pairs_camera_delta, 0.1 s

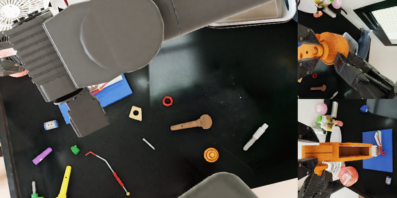R -172 -111 593, -23 -29 93, -90 43 -8, 32. L -227 -95 628, 79 -28 55, 44 88 -19, 29. Camera 928, 0 -18 -98

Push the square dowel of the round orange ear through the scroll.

R: grip=-32 | L: position x=+7 y=-3 z=-1 rotation rx=+0.2 ry=-0.1 rz=+0.1 grip=-1
